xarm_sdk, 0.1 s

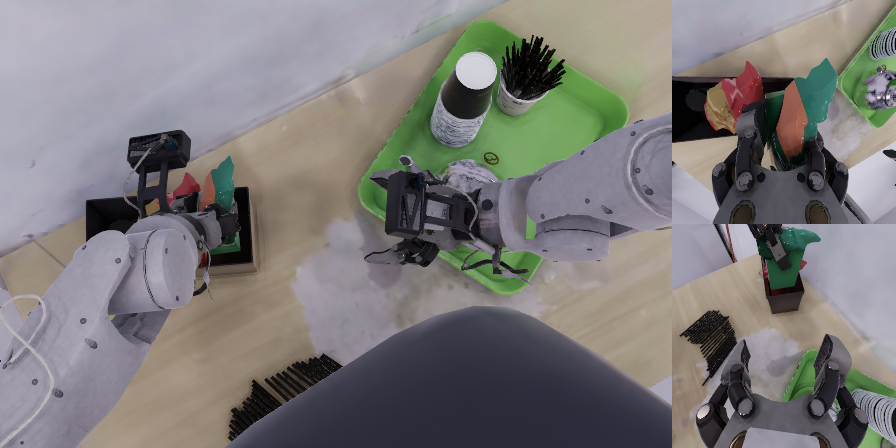R 366 -160 180, 51 72 -47, 82 -58 1, 94. L 477 2 159, 33 -39 -86, -41 -88 24, 37. Camera 183 -3 1096, 21 -12 -97, -50 -86 0
right.set_servo_cartesian([365.9, -160.2, 179.6, 179.3, -61.8, 55.4])
right.set_gripper_position(659)
left.set_servo_cartesian([476.6, 2.3, 158.9, 164.6, -26.6, -18.0])
left.set_gripper_position(257)

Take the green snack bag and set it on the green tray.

right.set_servo_cartesian([365.7, -160.1, 179.8, 179.5, -61.8, 55.3])
right.set_gripper_position(666)
left.set_servo_cartesian([476.0, 1.1, 161.7, 164.1, -26.8, -17.6])
left.set_gripper_position(209)
